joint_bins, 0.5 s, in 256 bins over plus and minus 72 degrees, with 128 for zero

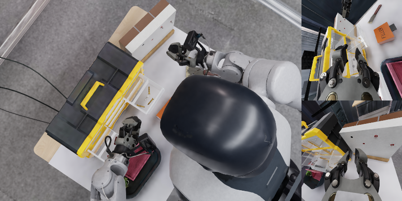R joints -132 -72 100 -122 -53 -13 -1, 320 -265 235, 94 24 -23, 15 -92 -36, 15. L joints 63 -32 -29 -116 109 -15 19, 280 29 265, 17 -92 -36, -67 16 -73, 20. Camera 163 116 1601, 8 -13 -99, -85 -53 0

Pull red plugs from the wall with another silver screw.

146 106 126 147 128 139 105 33 128 128 128 128 128 128 128 46
